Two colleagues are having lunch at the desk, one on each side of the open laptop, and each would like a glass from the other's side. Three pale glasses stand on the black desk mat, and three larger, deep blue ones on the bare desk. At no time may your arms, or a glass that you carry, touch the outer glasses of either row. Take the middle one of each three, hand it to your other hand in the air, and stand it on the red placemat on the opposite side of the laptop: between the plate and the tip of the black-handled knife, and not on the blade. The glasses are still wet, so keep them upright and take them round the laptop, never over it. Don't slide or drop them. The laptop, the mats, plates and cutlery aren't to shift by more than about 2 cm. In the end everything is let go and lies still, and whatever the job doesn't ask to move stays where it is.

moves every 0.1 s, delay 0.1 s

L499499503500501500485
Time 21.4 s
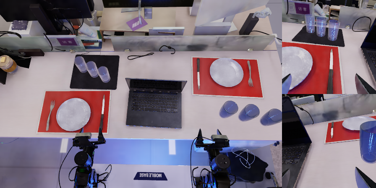C567 R573770311498519598598518498088 L422769315497520598599491505087

L498497506500501500485
L498493512501503501491
L498490516502504501500
L497487519504505501500
L497487520504506502500
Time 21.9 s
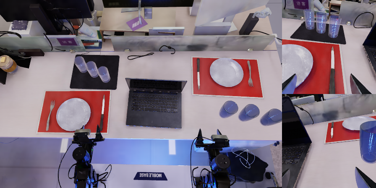C567 R573770311498519598598518498088 L420771318498525597599490504073

L497488521504506502500
L496489522504506502500
L495490525505507502500
L495489527505507503500
L494488531505508503500
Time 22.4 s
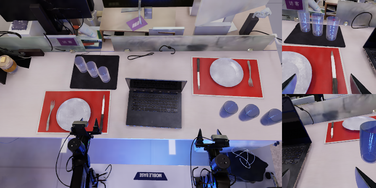C567 R573770311498519598598518498088 L418771329507526596599490496073

L492489534504508503500
L491494539503510503500
L489497542502510503500
L488502546502511503500
L487505548502511504500
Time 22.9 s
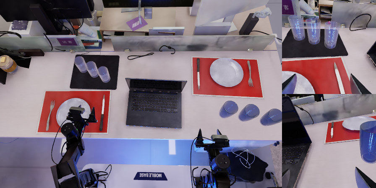C567 R573770311498519598598518498088 L412771347518525595598491483073

L486512551502511504500
L485515554502511504500
L485520554501511503500
L486521553501511503500
L488523547500510503500
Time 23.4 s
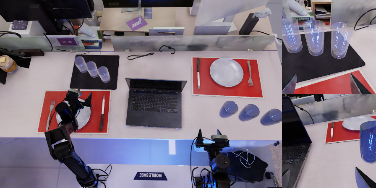C567 R573770311498519598598518498088 L406778370531526592595495469073

L489522543500509503500
L493517532500507502500
L495513523499506502500
L499505512500504501500
L501501504
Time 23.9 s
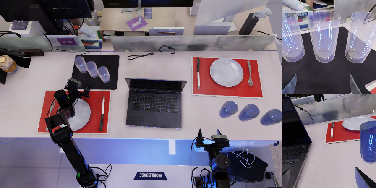C567 R573770311498519598598518498088 L401789390541528587591498458073

L502498500
L501497500
L501497500
L501497500
L501497500
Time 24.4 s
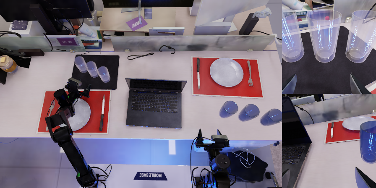C567 R573770311498519598598518498088 L401789390542528587590497457073

L500498500
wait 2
L503499509
L506500517500502500500
L510504525
L514508529498502499500
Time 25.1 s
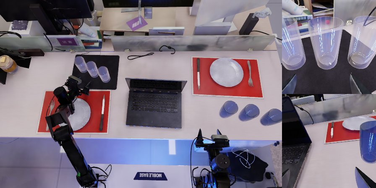C567 R573770311498519598598518498088 L401788395543526586590500455073

L515508531
L514507531
L512507526
L510507522
L507507516
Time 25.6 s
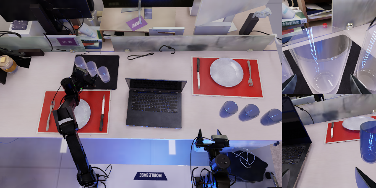C567 R573770311498519598598518498088 L409789408545526585588500453073

L505506513
L502505507498499499471
L500504503498499499471
L499503500498499500483
L499503500499499500486
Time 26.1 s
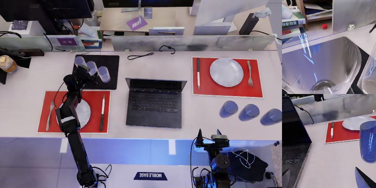C567 R573770311498519598598518498088 L411790412546527585588499453059

L499504500499499500486
L499503500498499499486
L499503500
L499503500
L499503500
L499503500
L499503500
L499502500
L499502500
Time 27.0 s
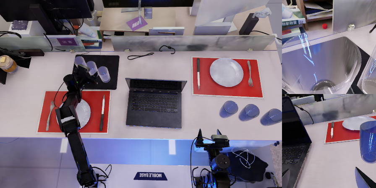C567 R573770311498519598598518498088 L411790413546527585588498453059

L500502500
L500502500
L500502500
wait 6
L499492498
L498484496
L491477482
L486471469
L483465459505504501490
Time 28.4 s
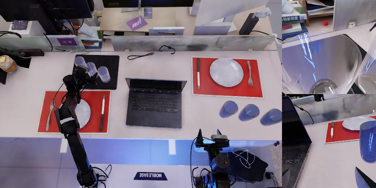C567 R573770311498519598598518498088 L409790408543532584590495456059

L485460456508505502490
L505459451510512502490
L522462447510517502490
R493499499498496499500 L537467444510521501490
R486497498496492498500 L540471443509521501490
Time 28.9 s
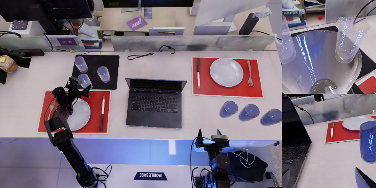C567 R573770311498520598598518499088 L406783384549533581587493451059

R475493496494485497500 L540474442509520501490
R470489495493481496500 L540475442509520501490
R465490494492477494500 L540476442509520500490
R464491493493476494500 L541478441508519500490
R464491491494475494500 L542480441508518499490
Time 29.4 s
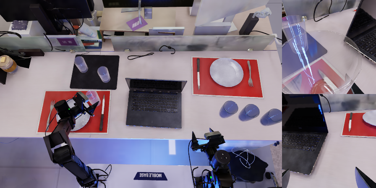C567 R562768309475532591597514522088 L422779357566532568573494432059

R465490491494474494500 L542481441508518499490
R465490490495474493500 L544481442508517498490
R465490490496473494500 L545482442507517497490
R466490489497473494500 L548482444507517497490
R467490489498473494500 L550482446507518496490
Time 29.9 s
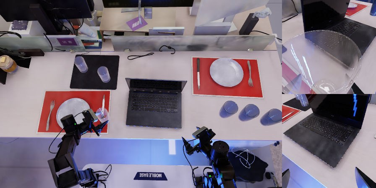C567 R547765306446545571582509556088 L439776329577532555559495419059

R467490488499473494500 L554482452507519496490
R468490488499474494500 L558482457506520495490
R468490488499474494500 L560483469505519495490
R469490488500473495500 L559483479505518496490
R472491488500474495500 L561482488505519496490
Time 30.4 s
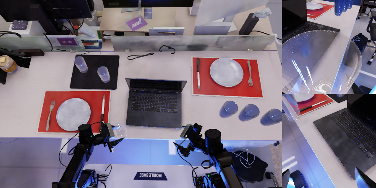C567 R532761303428554543554506584088 L465774309589531532535495407059

R473491487500476496500 L565482492505520496490
R479492489500480497500 L565482496506519495490
R484494490500484498500 L564480497507519495490
R491496493500491500500 L551481498506515495490
R495496495500495501500 L539483499505513494490
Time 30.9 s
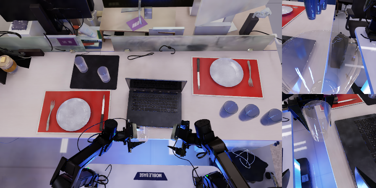C567 R523759300422559520527503596088 L493773305595532507509494401059

R497496496 L521485499505508494490
R498496496 L510484499505505494490
R498495497 L504483498505504494490
R498495497 L504484499505504494490
R498496498 L504484498505504494490
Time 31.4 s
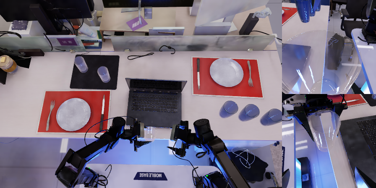C567 R522759300421559518525503597088 L500773305595532501503494400059

R499498498 L504484498505504494490
L503486497504504495490
L502491498503503497490
L501495499
hold
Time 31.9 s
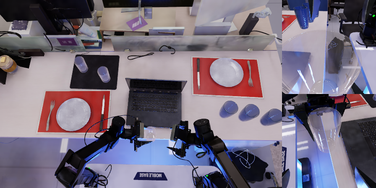C567 R522758299421559517524504597088 L501770304596527499500498400059

hold
hold
hold
R489502503
R478503507
R467504513
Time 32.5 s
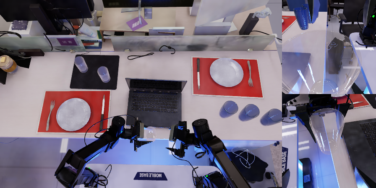C567 R519759299420559515522505597088 L501769304596527499500498400059

R462504516502503500500
R462504515502503500500
R464503515501504500500
R473501513501503500500
R481500510502503500500
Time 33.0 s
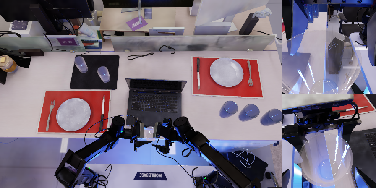C567 R502761303421559515522505597088 L501769304596527499500499400059

R491500507502503500460
R497500506501503500460
R500500506501502500472
R499500502501501500486
R500500502501501500486
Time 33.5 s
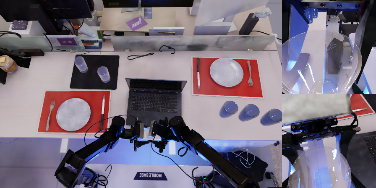C567 R499762305421559517523504597061 L501769304596527499499498400059

R500500503501501500486
R500500502
R500500502
R500500502
R500500502
R500499502
R500499502
R500500502
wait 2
L500500501500499500530
L500500501500499500530
L500501499499500500521
R499498497 L499504497498501501505
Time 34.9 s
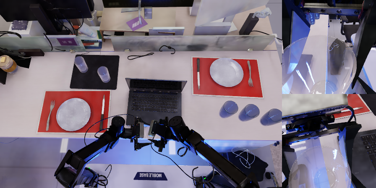C567 R499762306423560520526502596061 L501768305597526501501501400085

R499497497 L499504497
R499498497 L499504497
R499499498 L499502498
L488501498
L478500499
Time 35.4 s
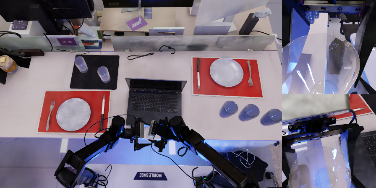C567 R499762305422559518525503597061 L500769305596527500500499400087

R512499497 L467498498
R524499495 L461497497
R544500493500505500490 L465488492500497500500
R556503493499509500490 L472480488499493500500
R564503495499515499490 L479474487499490500500
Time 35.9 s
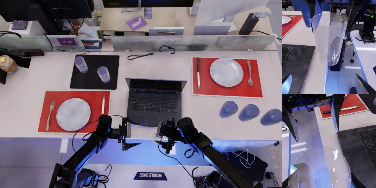C567 R510761304422558522529503596060 L485765304596527504505500400087

R565503497499519499490 L481474489498488500500
R564503499499521499490 L485481493497489501500
R561504499498520500490 L489487496497491501500
R557505507498520500490 L494496498497494501500
R554505514498520500490 L497499500499497501500
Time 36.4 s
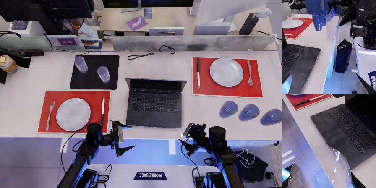C567 R541760304434558548559502580060 L478754300595526518518500402087

R550504529498520500490 L498502502
R546503540499520501490 L499502502
R537499553501518501490
R532498560501518501490
R527498566502518500490
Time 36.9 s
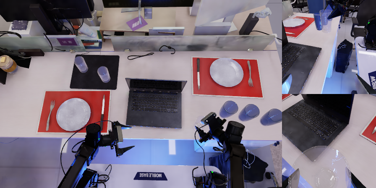C567 R563762320452560564582504557060 L478754300595527519520499402087

R525499568501519500490
R523500568501519500490
R523500568502519500490
R524502567502520499490
R524503567502521499490
